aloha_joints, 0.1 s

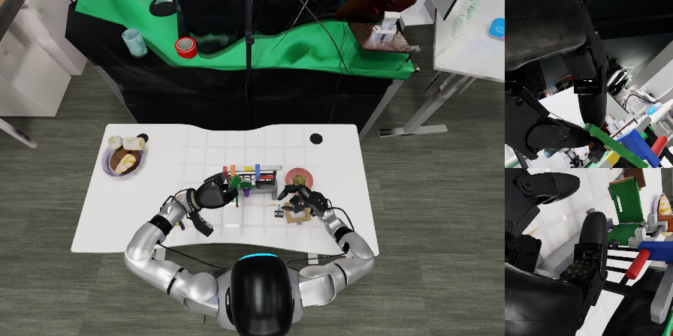R joints -24 -62 56 12 57 -21 8, 278 -109 164, -21 97 -14, 98 22 4, 23, tips -8 72 127, 1 105 125, -44 50 62. L joints -69 73 -83 -4 47 -10 58, 319 67 263, 63 -43 -65, 31 90 -30, 7, tips -13 -80 123, -10 -95 122, -52 -47 58. Camera 1 3 1077, 42 -2 -91, -8 -100 -2
[-1.211, 1.269, -1.454, -0.066, 0.815, -0.179, 1.007, 0.07, -0.013, -0.080, 0.123, -0.010, -0.095, 0.122, -0.052, -0.047, 0.058, -0.416, -1.088, 0.985, 0.211, 0.996, -0.363, 0.139, 0.23, -0.008, 0.072, 0.127, 0.001, 0.105, 0.125, -0.044, 0.050, 0.062]

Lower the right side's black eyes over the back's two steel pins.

[-1.235, 1.218, -1.467, -0.127, 0.861, -0.199, 0.980, 0.00, -0.013, -0.080, 0.123, -0.011, -0.096, 0.122, -0.052, -0.047, 0.058, -0.416, -1.089, 0.985, 0.211, 0.996, -0.363, 0.139, 0.27, -0.008, 0.072, 0.127, 0.001, 0.104, 0.125, -0.044, 0.050, 0.062]
